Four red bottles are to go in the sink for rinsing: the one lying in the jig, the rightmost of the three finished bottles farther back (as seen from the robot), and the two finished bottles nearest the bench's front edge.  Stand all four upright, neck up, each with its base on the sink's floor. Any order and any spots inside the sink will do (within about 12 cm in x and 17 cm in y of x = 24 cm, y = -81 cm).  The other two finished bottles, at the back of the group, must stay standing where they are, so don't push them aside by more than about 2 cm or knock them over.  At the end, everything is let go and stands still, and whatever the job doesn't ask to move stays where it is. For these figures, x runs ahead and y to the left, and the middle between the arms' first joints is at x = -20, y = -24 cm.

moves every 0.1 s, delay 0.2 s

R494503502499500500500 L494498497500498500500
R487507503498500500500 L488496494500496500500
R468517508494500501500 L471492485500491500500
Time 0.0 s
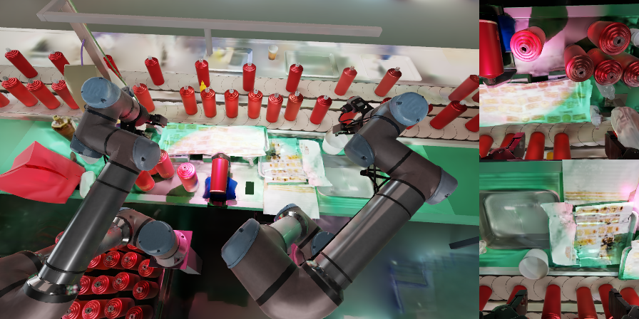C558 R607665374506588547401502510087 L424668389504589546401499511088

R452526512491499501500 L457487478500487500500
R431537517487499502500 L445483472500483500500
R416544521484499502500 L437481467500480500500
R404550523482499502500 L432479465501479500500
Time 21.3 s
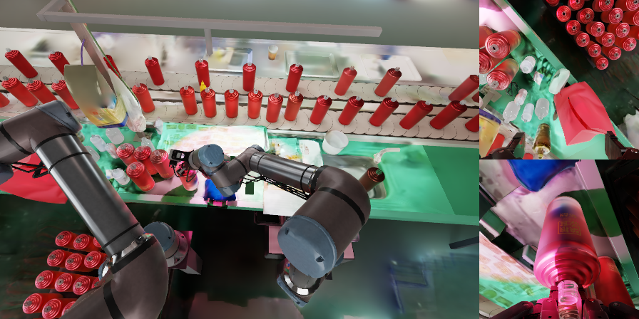C558 R444715375449578536442499419022 L343644343467588533429500429088

R541439495
R549447494
R545458494
R539469494
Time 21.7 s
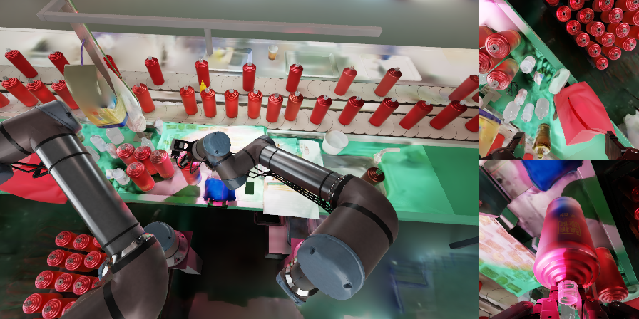C558 R451699374448578537442499419022 L343644343467588533429500429088

R527479496
R517487497
R509492498
R505495499
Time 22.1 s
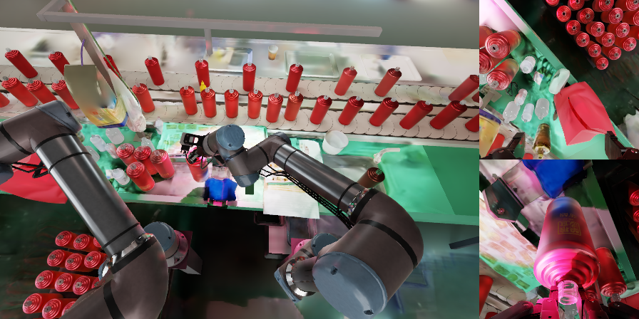C558 R461691374448577537442499419022 L343644343467588533429500429088

R502496499
R501496500
R501497500
R501498500
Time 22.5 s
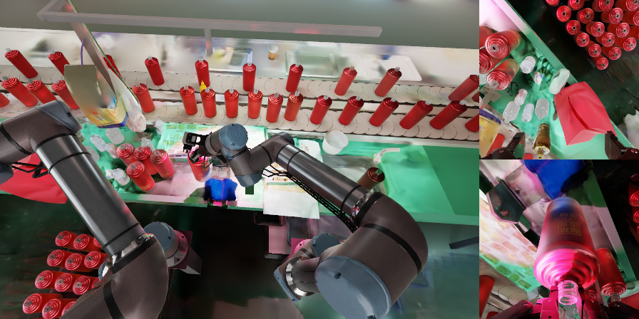C558 R462690373448577537442499419022 L343644343467588533429500429088

hold
hold
hold
hold
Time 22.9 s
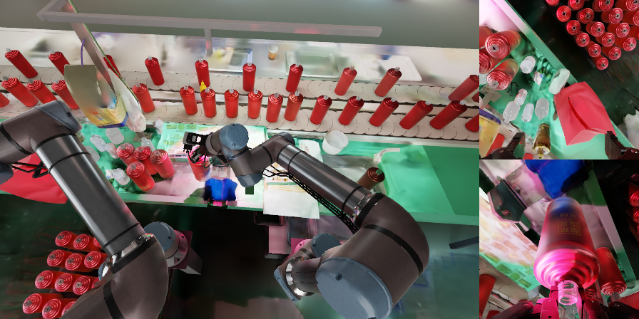C558 R463690373448577537442500419022 L343644343467588533429500429088

hold
R506500502
R513499504
R533499510
R551498515
R574498520
R591498524
R604499524
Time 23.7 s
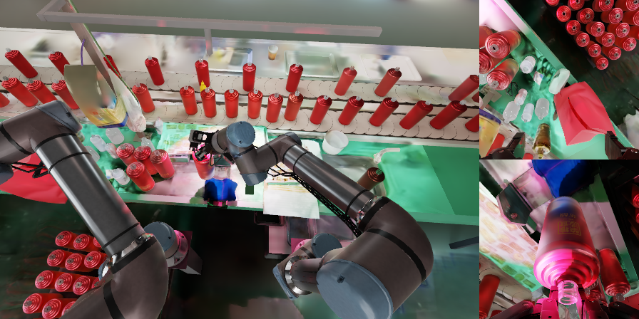C558 R469689376448577537442500419022 L343644343467588533429500429088

R611500524500501500490
R614502523
R616503521
R617504520
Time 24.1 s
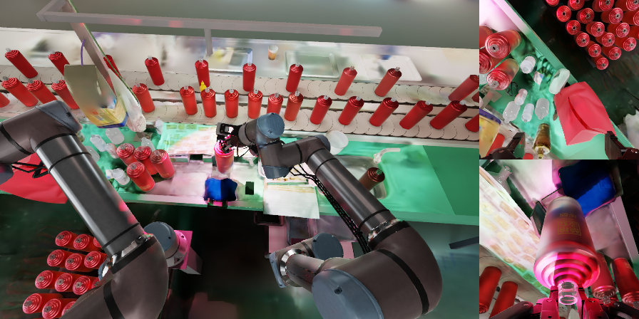C558 R493689383448577537442500419022 L343644343467588533429500429088

R617505519500501500490
R617505518
R617505517
R618505517500502500490
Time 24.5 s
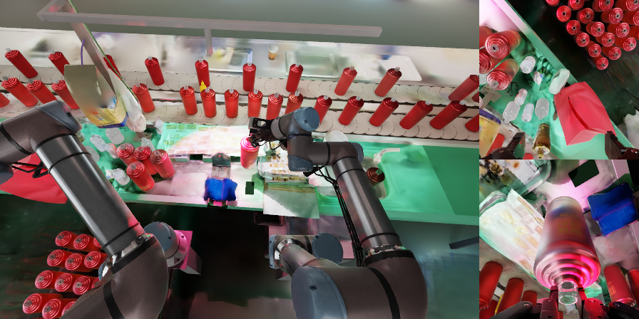C558 R521690390449577538441500419022 L343644343467588533429500429088

R618504517
R618504516
R619505514
R619505511
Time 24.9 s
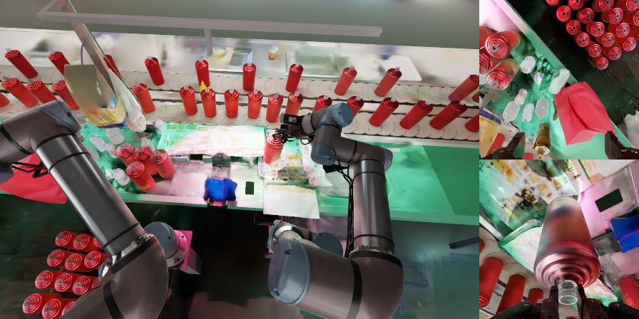C558 R549691395450577538440501420022 L343644343467588533429500429088

R620505509
R620505506
R620505503
R620506499500501501490
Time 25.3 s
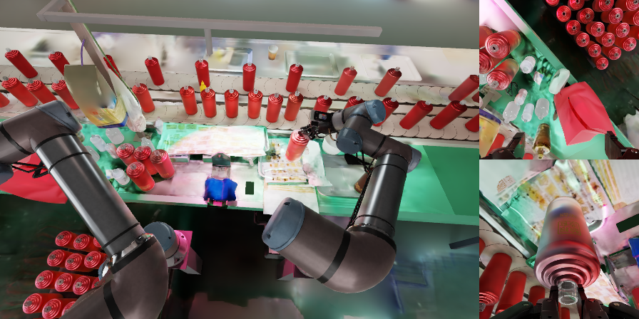C558 R578692400450577539440501420022 L343644343467588533429500429088

R621506496
R621506492
R621507489
R620507487
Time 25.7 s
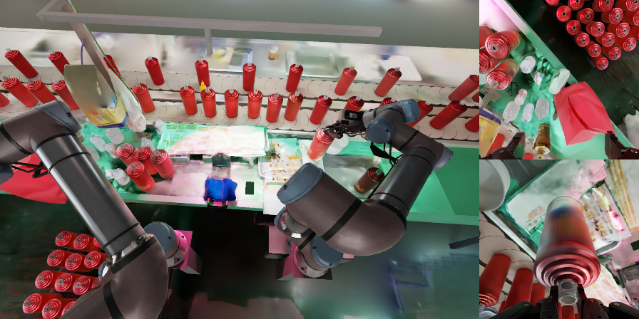C558 R607694402450577539439501421022 L343644343467588533429500429088

R620507485
R614515485
R609523485
R591541487
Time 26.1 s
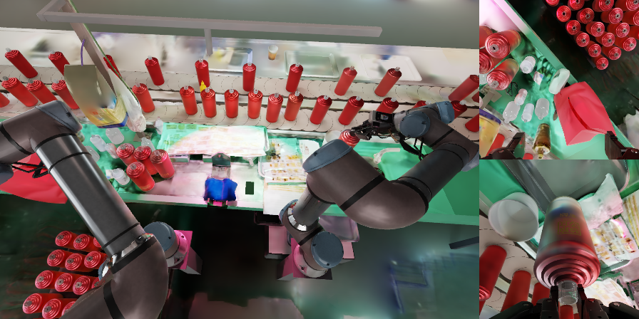C558 R636695400450577539439501421022 L343644343467588533429500429088

R575555489
R551567493
R534574495
R518577497
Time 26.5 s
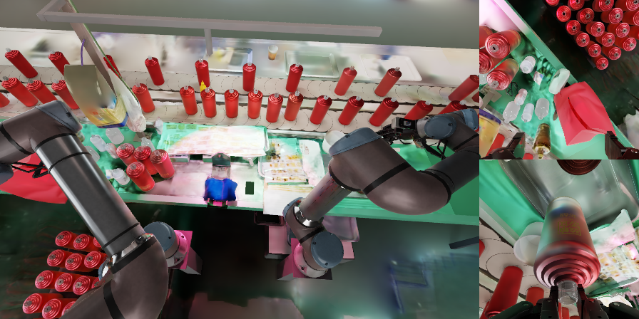C558 R659703398450577539439501421022 L343644343467588533429500429088

R509578498
R503573499
R501568499
R500556499
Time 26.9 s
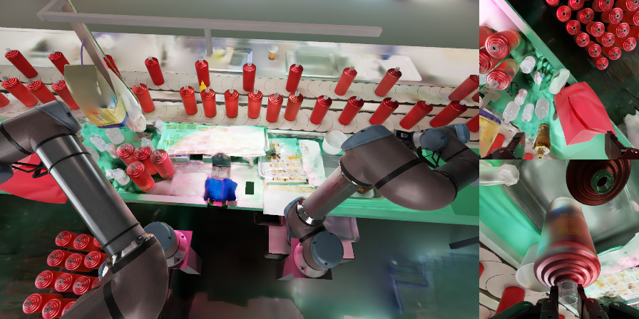C558 R666721398450577539439501421022 L343644343467588533429500429088

R499545499
R499533499
R499523499
R499516499
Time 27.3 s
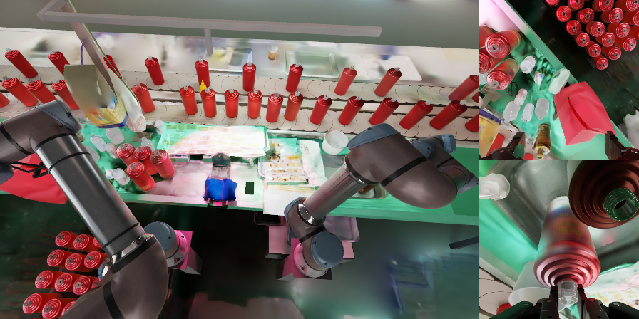C558 R666735398450577539439501421022 L343644343467588533429500429088

R499510499
R499507499499500500527
R499504499499500500527
R499503499499500500527
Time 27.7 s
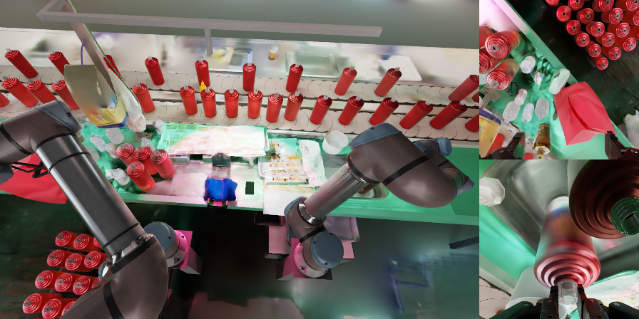C558 R666739398450577539439501421022 L343644343467588533429500429088

R499502500499500501527
R499502500499500501524
R499502500500500501509
hold
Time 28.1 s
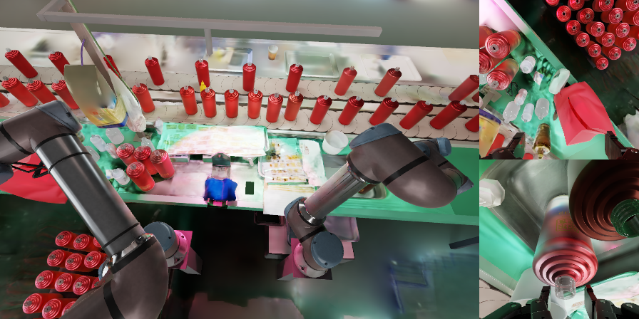C558 R666739398450577539439501421044 L343644343467588533429500429088

hold
hold
hold
hold
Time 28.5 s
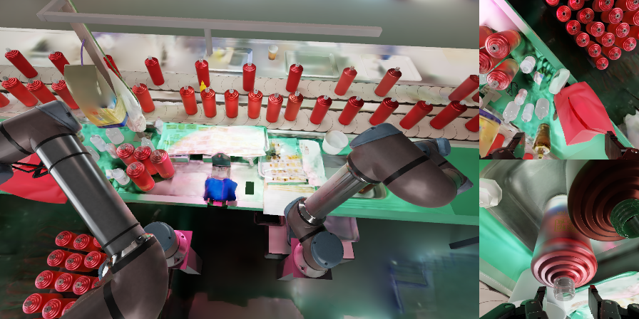C558 R666740398450577539439500421048 L343644343467588533429500429088

hold
R500492499
R501484499
R498466498
R496449498
R478447498
R460449499
R433458501
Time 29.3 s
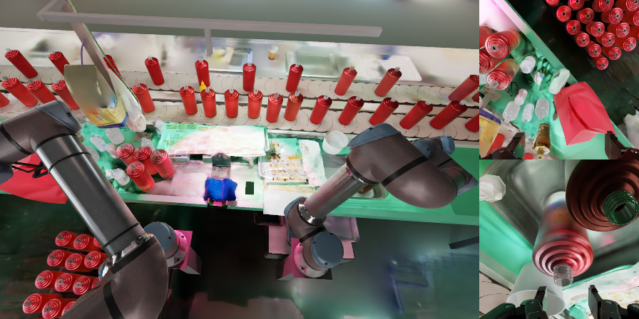C558 R665734397449577539439500421048 L343644343467588533429500429088

R410467502
R394474502
R385478502500499500500
R380481502
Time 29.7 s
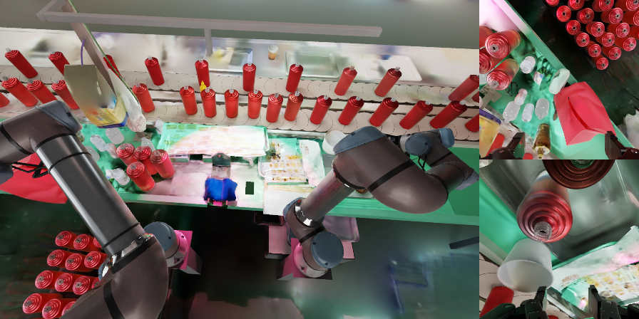C558 R652723397450577539439500421048 L343644343467588533429500429088

R377482502
R376484501
R376485501
R376487500
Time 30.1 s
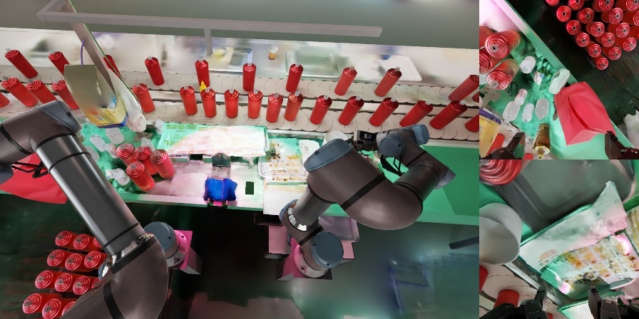C558 R623718397449577539439500420048 L343644343467588533429500429088

R375488500500499500500
R375489499
R375490499
R375491498
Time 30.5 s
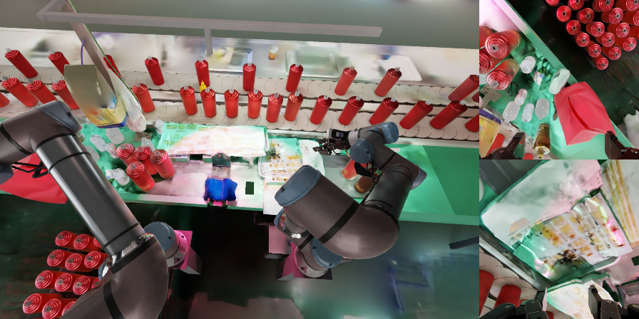C558 R594714396449577539440500420048 L343644343467588533429500429088

R375493497
R375494497500499501500
R375495496
R375496496
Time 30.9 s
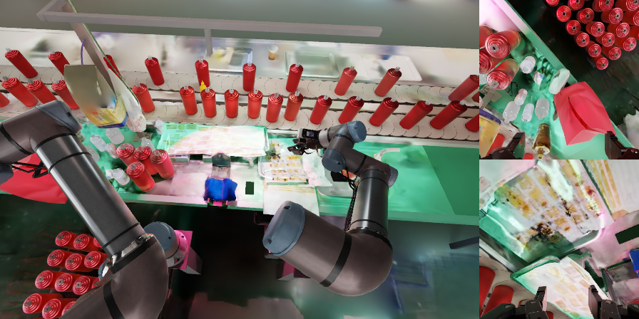C558 R564712395449577538440500420048 L343644343467588533429500429088

R374496496
R374498496
R374498496500499500500
R374497496
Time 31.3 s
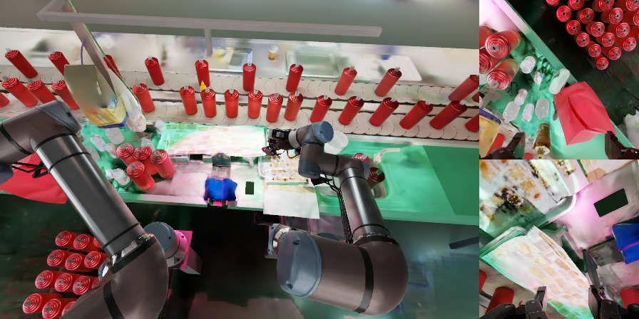C558 R534711394448577538441500419048 L343644343467588533429500429088

R374497496
R374497496
R374497496
R373498497
